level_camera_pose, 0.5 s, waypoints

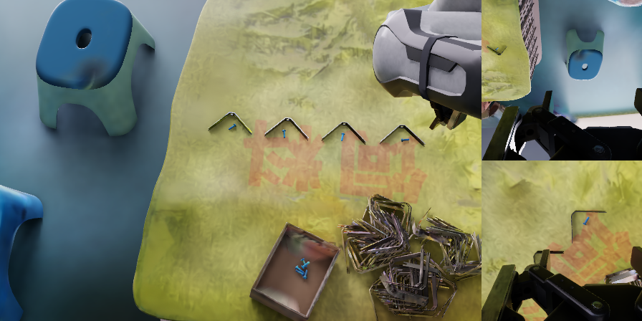R 279 838 492, -2 100 1, 64 2 -77, 88. L -337 556 304, 4 88 48, -100 1 8, 88. Camera 950, 0 90 43, 100 0 0
R570709373498600501564502423088 L416639326504588548400501508088

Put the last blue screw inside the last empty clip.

R571709371500600499564499423088
